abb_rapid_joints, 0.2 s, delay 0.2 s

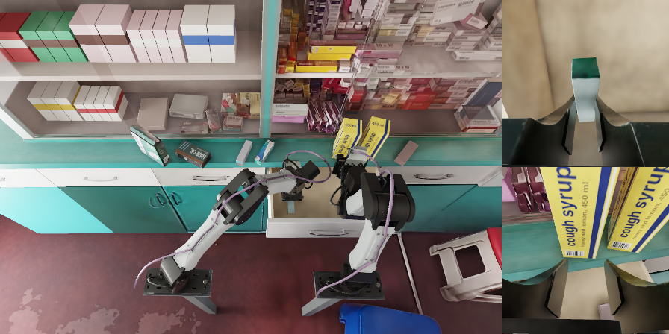R joints -3 109 27 74 8 -2, 433 -317 274, 97 -18 -14, -18 -98 5, 50. L joints -50 148 109 -35 -16 -50, 348 -115 118, 39 -3 -92, 2 -100 4, 24. Camera -165 26 1185, 53 2 -85, 2 -100 -1
T_ROB_R: MoveAbsJ [-3.1,109.2,27.1,74.3,7.6,-1.9], vmax, fine, tool0;
T_ROB_R: g_MoveTo 50.3;
T_ROB_L: MoveAbsJ [-50.4,148.2,108.9,-34.5,-16.1,-49.7], vmax, fine, tool0;
T_ROB_L: g_MoveTo 24.0;

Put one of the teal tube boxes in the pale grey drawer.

T_ROB_R: MoveAbsJ [-2.5,111.1,28.3,79.8,7.1,-0.3], vmax, fine, tool0;
T_ROB_R: g_MoveTo 50.1;
T_ROB_L: MoveAbsJ [-50.4,151.8,111.8,-41.1,-12.8,-50.8], vmax, fine, tool0;
T_ROB_L: g_MoveTo 16.9;
